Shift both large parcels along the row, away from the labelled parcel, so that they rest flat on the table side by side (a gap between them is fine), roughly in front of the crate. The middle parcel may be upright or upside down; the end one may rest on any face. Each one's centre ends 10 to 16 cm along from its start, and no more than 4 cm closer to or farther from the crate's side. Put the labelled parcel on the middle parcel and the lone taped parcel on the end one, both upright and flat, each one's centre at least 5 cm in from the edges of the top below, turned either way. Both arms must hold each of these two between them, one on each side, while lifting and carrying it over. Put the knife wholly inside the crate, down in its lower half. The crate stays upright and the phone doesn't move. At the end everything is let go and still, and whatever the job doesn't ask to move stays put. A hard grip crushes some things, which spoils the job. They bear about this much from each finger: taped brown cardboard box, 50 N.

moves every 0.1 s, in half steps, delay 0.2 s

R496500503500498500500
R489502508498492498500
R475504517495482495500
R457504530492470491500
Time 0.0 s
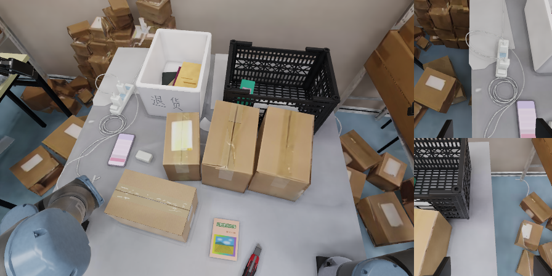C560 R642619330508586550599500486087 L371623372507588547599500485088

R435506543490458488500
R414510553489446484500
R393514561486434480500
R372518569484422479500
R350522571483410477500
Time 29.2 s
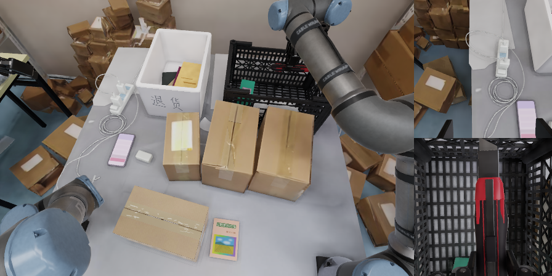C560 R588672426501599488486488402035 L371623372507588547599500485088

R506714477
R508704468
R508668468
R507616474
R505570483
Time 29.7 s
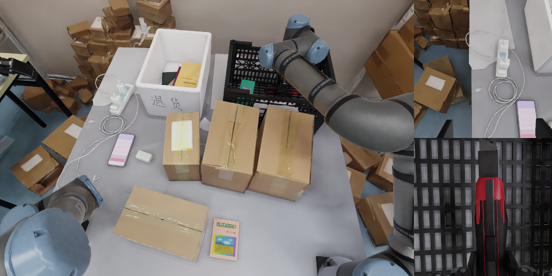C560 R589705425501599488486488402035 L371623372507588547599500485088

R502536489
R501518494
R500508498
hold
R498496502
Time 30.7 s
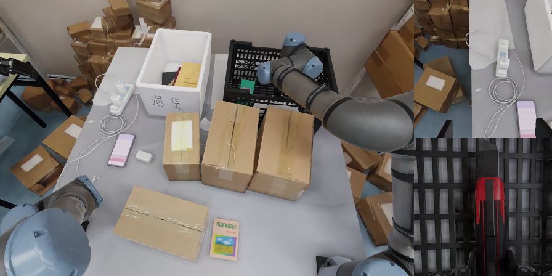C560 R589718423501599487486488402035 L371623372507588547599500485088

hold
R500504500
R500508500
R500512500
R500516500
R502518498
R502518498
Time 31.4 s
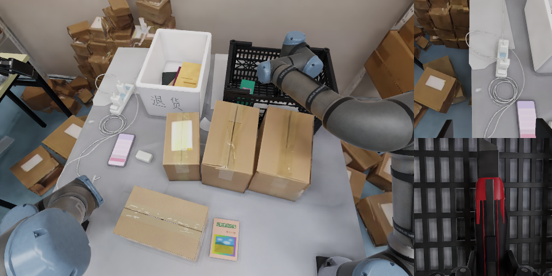C560 R589717423501599488486488402035 L371623372507588547599500485088

R502516498
R502516498
R502514498
R502514498
R502514498
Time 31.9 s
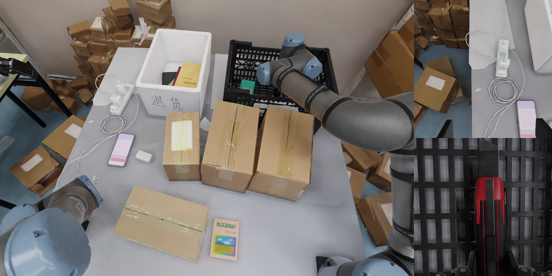C560 R589719423501599488486488402035 L371623372507588547599500485088

R502514498
R502514498
R502514498
R502514498
R502514498
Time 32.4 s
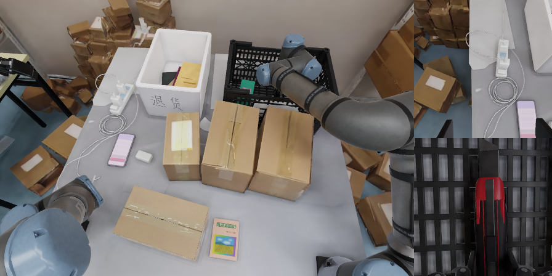C560 R589720423501599488486488402035 L371623372507588547599500485088

R502514498
R502514498
R502512498500498500525
R502510498500498500525
R502508498500500500525
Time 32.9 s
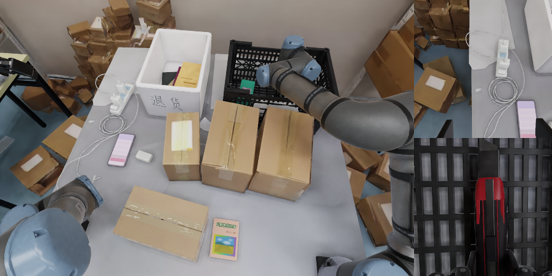C560 R589721423501599488486488402036 L371623372507588547599500485088

R502508498500500500526
R502506498500500500520
R500506498
R500504498
hold
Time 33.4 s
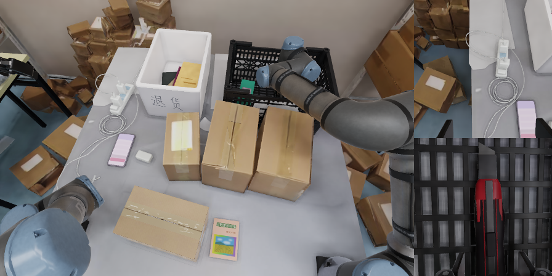C560 R589722423501599488486488402061 L371623372507588547599500485088

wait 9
R499490504500502498500
R496466509500512498500
R493430516499524496500
R488388521501538496500
R484344523501552494500
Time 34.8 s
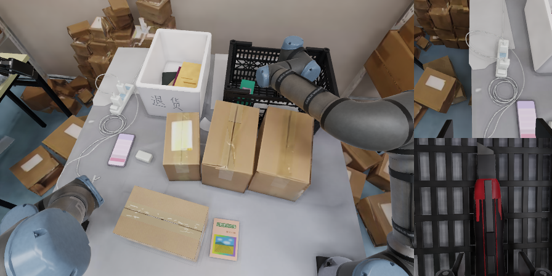C560 R589721423501599488484488402061 L371623372507588547599500485088

R482302522502564491500
R482274514502574491500
R484256503502580491500
R488252488502580491500
R492260477502578491500
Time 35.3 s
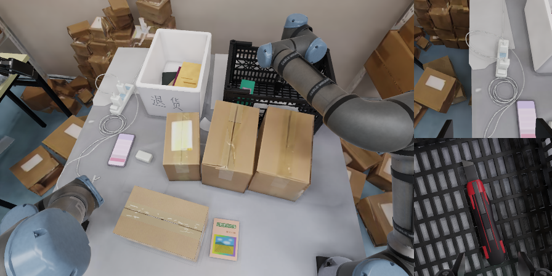C560 R587698426502599487458489410061 L371623372507588547599500485088

R496280468502570491500
R500314465501560494500
R502358469501544496500
R502406477502528498500
R501444486502516498500
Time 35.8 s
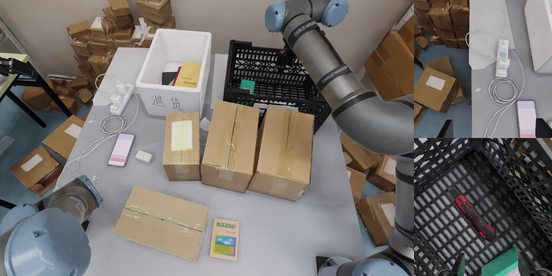C560 R586665423501599487427492432061 L371623372507588547599500485088

R500468492502508500500
R501482496
R502488498
R500492498
R500494500
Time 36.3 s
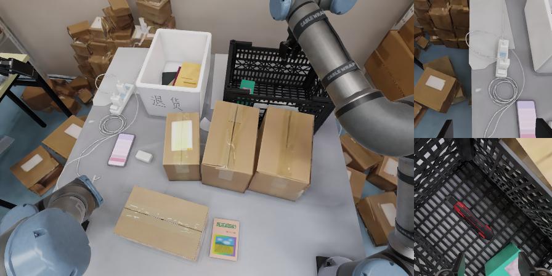C560 R586657421501599488421493440061 L371623372507588547599500485088

hold
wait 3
L505502503500502500500
L519504515500512500500
L545512532498524500500
L577520551496542503500
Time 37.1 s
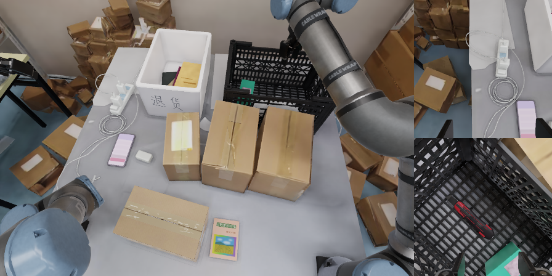C560 R586656421501599488420494440061 L371623372507588547599500484088

L614530568496558503500
L655542581495574505500
L697556587495588505500
L741572583495600505500
L698560561495578505500
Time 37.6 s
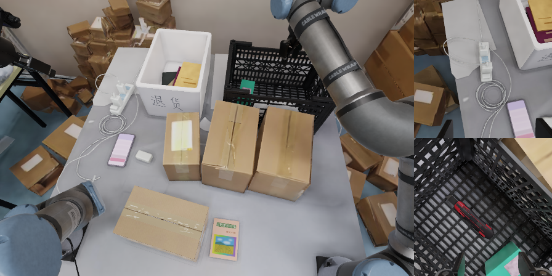C560 R586655421501599488420494440061 L384627380517589542593501462088

L728572547495584505500
L761586527497590505500
L712570515497574505500
L749586494497582505500
L777600469497590505500
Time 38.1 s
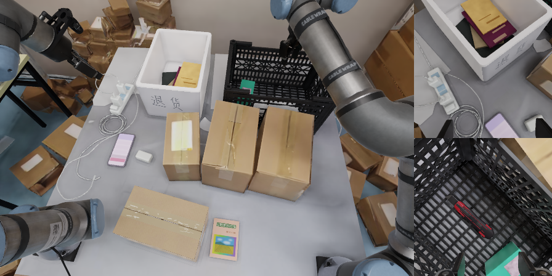C560 R586656421501599488420494440061 L418637389531591529566501425088

L726582468498572502500
L751596441499578504500
L684572449498556502500
L707586423498564502500
L721598400499570504500
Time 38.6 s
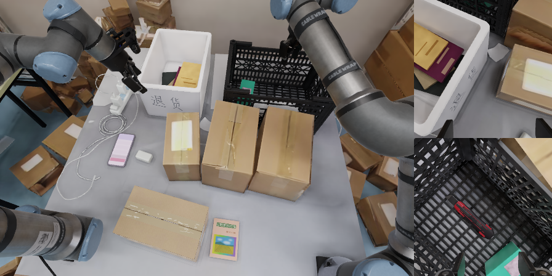C560 R586656421501599488420494440061 L454651386538592513530501405088

L679580414498556502500
L684586396498558502500
L671584391498556502500
L655578392500552502500
L623564408500542502500
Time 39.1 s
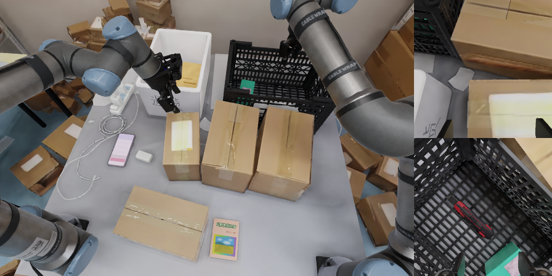C560 R586656421501599488420494440061 L483663373538592500499500400088

L584544436500528502500
L550526460500516500500
L525514481500508500500
L513506492
L506502497
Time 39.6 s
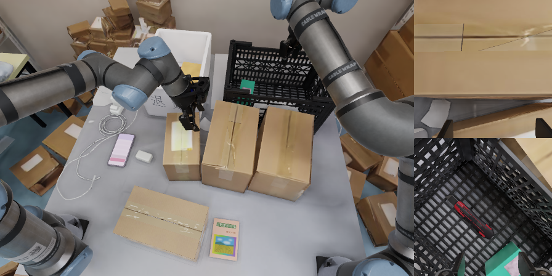C560 R586656421501599488420494440061 L500672361537593492479500402088

L504500499
hold
hold
hold
hold
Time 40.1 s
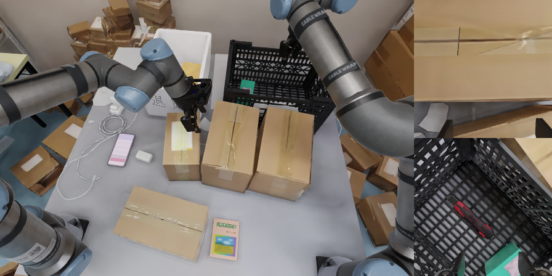C560 R586656421501599488420494440061 L501673360537593492478500402088

hold
L502512500
L506524499
L507530497
L509540494
L507544495
L507548497
L506544497
L507546497
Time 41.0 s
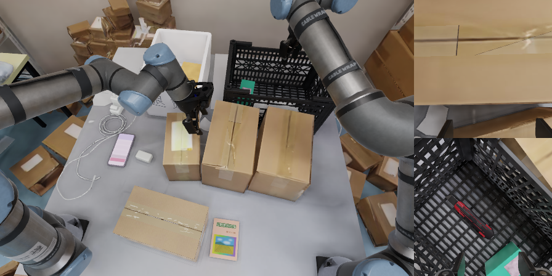C560 R586656421501599488420494440061 L503677360537593492478500402088

L509546496
L511546496
L509540496
L519530494
L527520493
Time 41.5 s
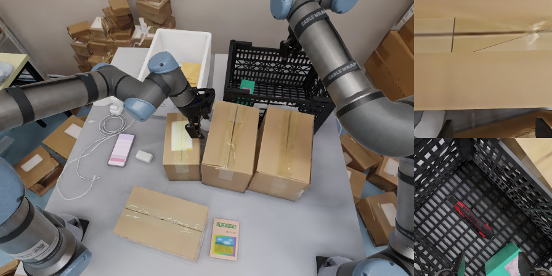C560 R586656421501599488420494440061 L504683360537593492478500402088

L537512491
L537506493
L542502494
L544502494
L546502494
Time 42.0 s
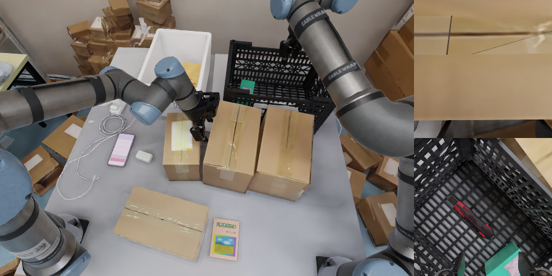C560 R586656421501599488420494440061 L508686359537593492478500402088

L541500492
L543500492
L543500492
L545500492
L541500492
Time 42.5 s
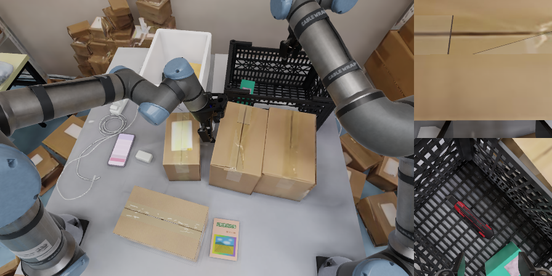C560 R586656421501599488420494440061 L515686358537593492478500402088

L543500492
L543500492
L545500492
L543502492
L543502492
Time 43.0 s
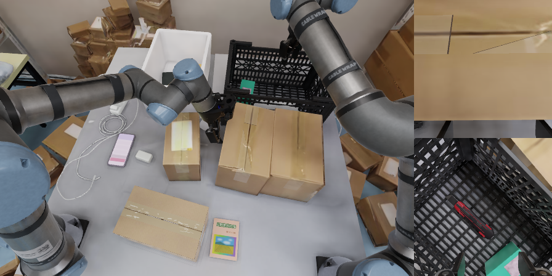C560 R586656421501599488420494440061 L522686357537593492478500402088

L543502492
L541502492
L539500493
L531500494
L529500494
